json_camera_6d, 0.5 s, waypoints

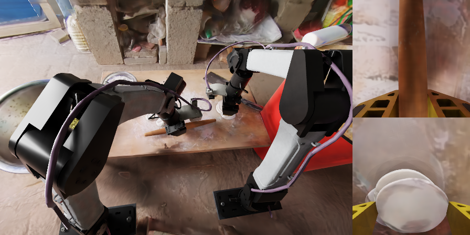R 210 -53 693, -5 50 87, 14 -85 50, 68. L 15 38 631, 34 42 84, 27 82 -51, 23. Camera 587, 6 -50 -86
{"right": {"position": [0.210, -0.053, 0.693], "rotation": [-0.989, -0.144, 0.022, 0.135, -0.855, 0.501], "gripper": 0.068}, "left": {"position": [0.015, 0.038, 0.631], "rotation": [0.901, -0.401, -0.169, 0.267, 0.816, -0.513], "gripper": 0.023}}

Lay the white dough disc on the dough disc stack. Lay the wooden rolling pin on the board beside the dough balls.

{"right": {"position": [0.210, -0.052, 0.693], "rotation": [-0.989, -0.143, 0.022, 0.135, -0.853, 0.504], "gripper": 0.067}, "left": {"position": [0.018, 0.034, 0.645], "rotation": [0.902, -0.394, -0.175, 0.272, 0.836, -0.477], "gripper": 0.013}}
